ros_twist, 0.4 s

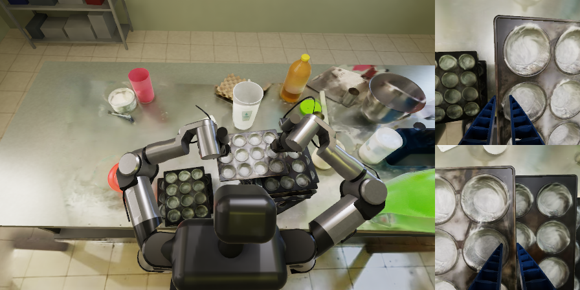R 419 -251 342, 30 2 -95, 12 -99 2, 20. L 392 23 341, 31 -14 -94, 11 -98 18, 18. Camera -96 49 1243, 52 -2 -85, -1 -100 2

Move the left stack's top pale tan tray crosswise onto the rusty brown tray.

right_twist: {linear: {x: -0.014, y: -0.279, z: -0.006}, angular: {x: 0.01, y: -0.02, z: -0.01}}
right_gripper: {position: 0.000}
left_twist: {linear: {x: -0.008, y: -0.277, z: -0.008}, angular: {x: 0.00, y: 0.00, z: -0.01}}
left_gripper: {position: 0.000}
